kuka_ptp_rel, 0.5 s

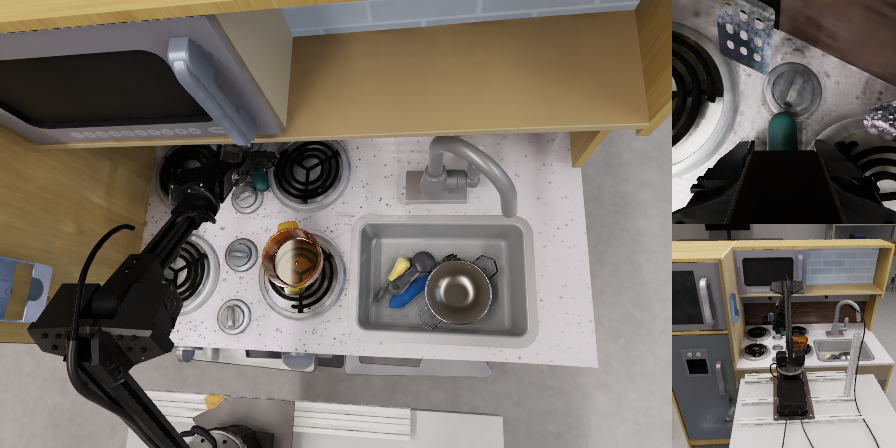R joints 2 32 11 17 24 -39, 421 30 93, 41 11 -91, 44 -90 9, 46. Camera 153 -249 767, 25 19 -95, 6 -98 -18

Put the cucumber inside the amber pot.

PTP_REL {A1 0.36, A2 1.40, A3 -1.82, A4 -1.21, A5 0.82, A6 1.30}
GRIP(0.1)
